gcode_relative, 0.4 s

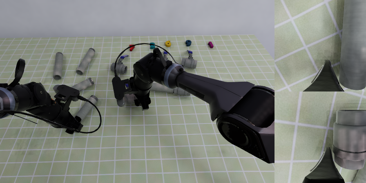R 423 40 31, 31 14 -94, 92 19 34, 55. L 314 265 23, 18 -9 -98, -44 -90 0, 54. Camera 32 38 551, 62 0 -78, -2 -100 -2

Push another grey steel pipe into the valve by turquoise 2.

T1 G91 G1 X0.0 Y-0.1 Z-0.8 A-0.6 B0.1 C0.0 S55.1
T2 G91 G1 X0.6 Y0.0 Z-0.1 A0.0 B0.0 C0.0 S53.5
